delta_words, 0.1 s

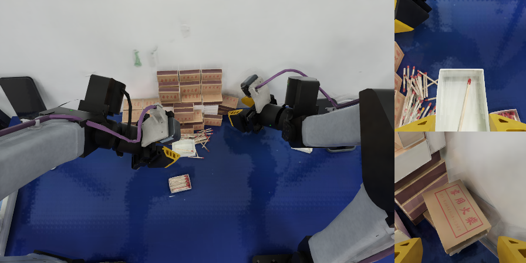R 124 563 370, -64 51 57, 67 1 74, 52. L -41 508 224, 81 58 7, 10 -1 -99, 31. Camera 604, 2 89 46, 100 -2 0

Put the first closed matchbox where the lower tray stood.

R left 8 up 5 away 9 tipaway 1 ccw 1 open 1 L right 0 tipaway 0 close 7
